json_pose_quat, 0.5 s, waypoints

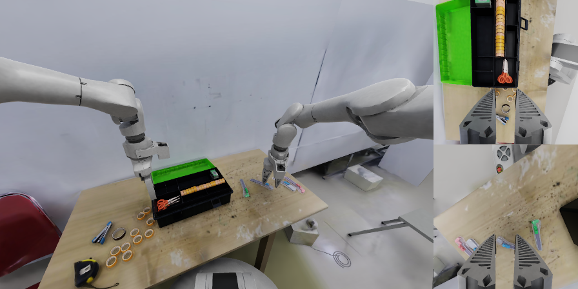R 482 -248 87, 14 -2 -99, 16 99 0, 53. L 348 288 187, 0 0 -100, -91 -41 0, 57. Base. Camera -120 26 672, 87 0 -50, -1 -100 -1
{"right": {"position": [0.482, -0.248, 0.087], "rotation": [0.069, 0.080, 0.994, -0.006], "gripper": 0.053}, "left": {"position": [0.348, 0.288, 0.187], "rotation": [0.000, -0.841, 0.542, -0.002], "gripper": 0.057}, "base": [0.000, 0.000, 0.000]}

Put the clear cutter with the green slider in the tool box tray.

{"right": {"gripper": 0.052}, "left": {"rotation": [-0.001, -0.841, 0.541, -0.001], "gripper": 0.058}, "base": [0.002, 0.001, 0.047]}
